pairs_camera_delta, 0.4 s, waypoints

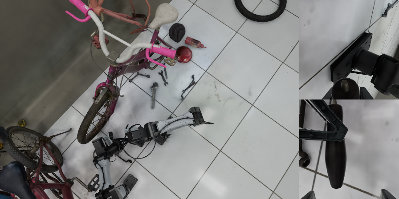R -79 240 1244, -37 37 85, 36 -79 50, 52. L -144 255 1285, 71 -37 60, 24 -66 -71, 19. Camera 1420, -1 -23 -97

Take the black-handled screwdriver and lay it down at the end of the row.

R: position x=+3 y=+2 z=-8 rotation rx=-2.0 ry=-0.7 rz=-0.5 grip=+1 | L: position x=+9 y=-9 z=-13 rotation rx=+0.3 ry=+1.9 rz=-1.0 grip=-19
